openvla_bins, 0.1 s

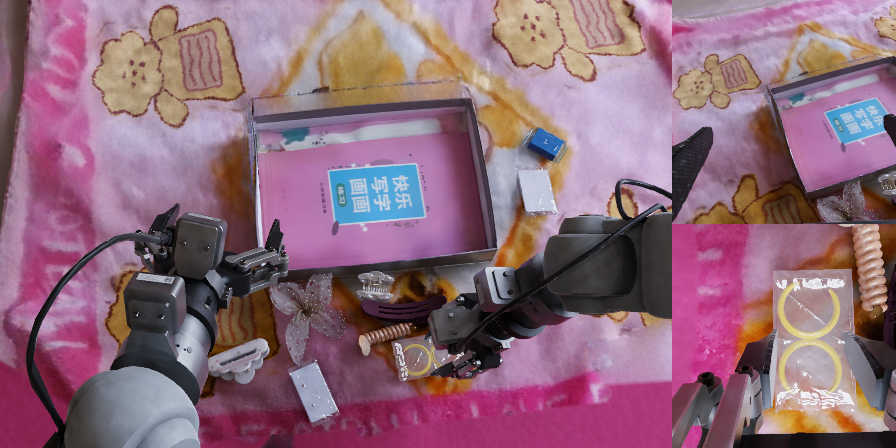R 124 168 1067, -42 41 81, -19 -91 37, 45. L -112 -11 868, 13 -55 83, 99 15 -6, 100. Camera 1064, 0 -38 -93

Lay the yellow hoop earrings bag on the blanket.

128 124 118 128 128 128 0 128 128 128 128 128 128 255
